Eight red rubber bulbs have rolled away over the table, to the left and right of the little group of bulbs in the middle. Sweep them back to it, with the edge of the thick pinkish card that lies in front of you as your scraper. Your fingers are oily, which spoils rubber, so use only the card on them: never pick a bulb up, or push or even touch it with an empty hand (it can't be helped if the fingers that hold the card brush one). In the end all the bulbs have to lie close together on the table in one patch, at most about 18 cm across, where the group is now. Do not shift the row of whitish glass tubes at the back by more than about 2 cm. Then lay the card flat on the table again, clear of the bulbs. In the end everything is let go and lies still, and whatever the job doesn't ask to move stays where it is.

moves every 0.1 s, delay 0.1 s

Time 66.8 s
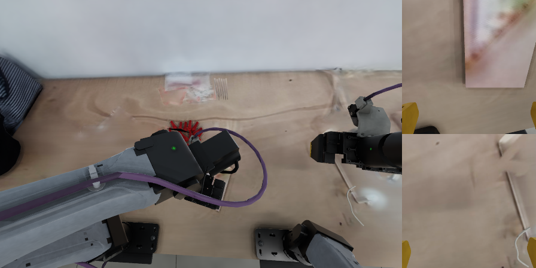C565 R576607285506596528599499484092 L489622269506600503595495469091

L460486507500504504500
L455484511501503504500
L463487506500503503500
L464487505500505503500
L463486506500505503500
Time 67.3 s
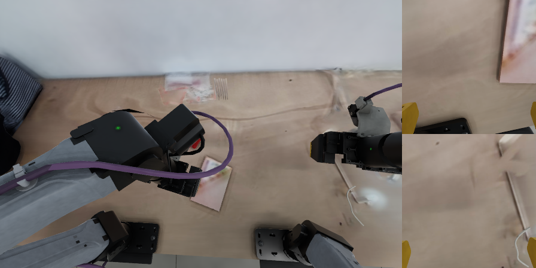C565 R576607285506596528599499484092 L477616275506600505595496469091

L459482510501504502500
L469483507501505501500
L471481507501506501500
L473481508501506501500
L471480509501504500500
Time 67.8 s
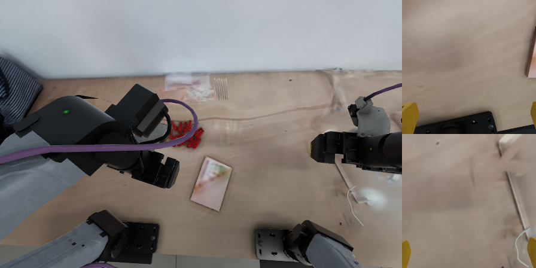C565 R576607285506596528599499484092 L464612279504600506595498469091

L476482507501505499500
L482485504501506499500
L487487502501506499500
L490488501501505498500
L492488501501504498500
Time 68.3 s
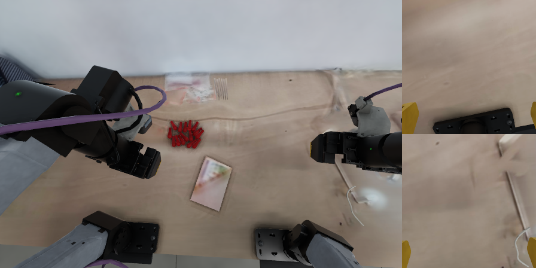C565 R576607285506596528599499484092 L454608283502600508595500468091

L494489501501503498500
L495489501501503498500
L495490501501502498500
L494490502501502497500
L496491501500502497500
